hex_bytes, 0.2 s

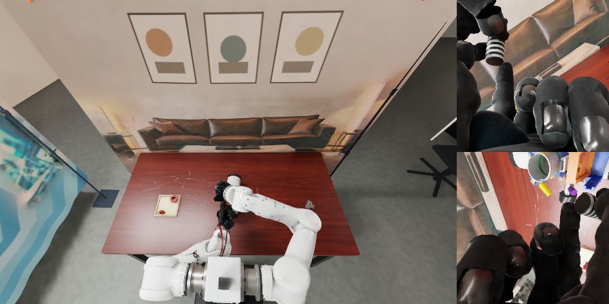R -17 964 465, 32 95 -2, 55 -20 -81, 13, tips -47 -142 167, -21 -160 156, -30 -151 102, -14 -149 95, -2 -130 70. L -27 973 460, 3 -66 75, 29 73 62, 31, tips -28 135 202, -11 166 191, -1 133 118, 2 131 100, 14 126 83. Camera 1282, -1 77 63, 100 2 0

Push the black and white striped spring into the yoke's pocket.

800800800800800800EE48008008008008008008008008008008008008008008008037FD802811806801EC986C8617D483E78C7C0800800800800800800800800800
